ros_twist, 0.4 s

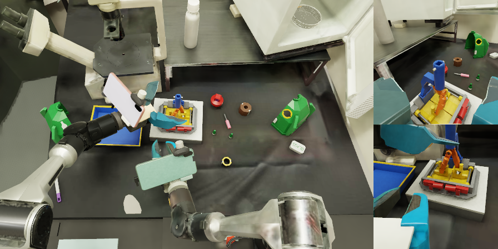R 308 12 96, 91 10 -39, 10 -99 -4, 22. L 426 -30 173, 46 -86 -21, -89 -46 -5, 29. Camera -2 10 846, 45 -10 -89, -12 -99 5

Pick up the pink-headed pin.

right_twist: {linear: {x: 0.000, y: 0.000, z: 0.000}, angular: {x: 0.00, y: 0.00, z: 0.00}}
right_gripper: {position: 0.021}
left_twist: {linear: {x: -0.002, y: 0.004, z: 0.002}, angular: {x: 0.00, y: 0.00, z: 0.00}}
left_gripper: {position: 0.028}
